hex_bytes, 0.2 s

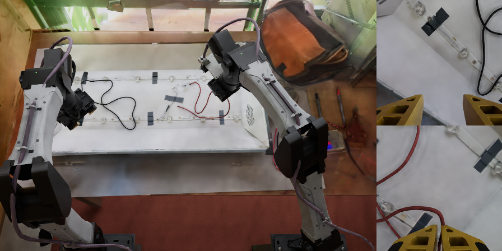R 104 860 454, -9 98 18, 77 -4 63, 2. L -301 822 352, -2 100 9, 71 -5 70, 34. Camera 966, 0 93 37, 100 0 0

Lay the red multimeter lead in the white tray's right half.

7C98238DA81B7987F1FFF81D6D377C7EA8307F6A0E
